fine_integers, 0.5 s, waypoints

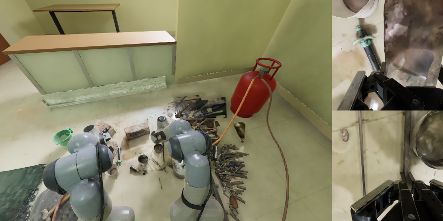R 587 -75 13, 1 0 -100, 2 100 0, 9. L 470 404 84, -1 -1 -100, 20 98 -1, 83. Camera -85 -66 1115, 70 -4 -71, -7 -100 -1
58661,-7547,1343,253,31324,-41,945,47031,40371,8423,-3190,-31142,199,8341

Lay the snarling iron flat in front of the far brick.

58672,-6011,10739,3973,31145,-37,0,46799,40321,8826,-3334,-31213,116,8800
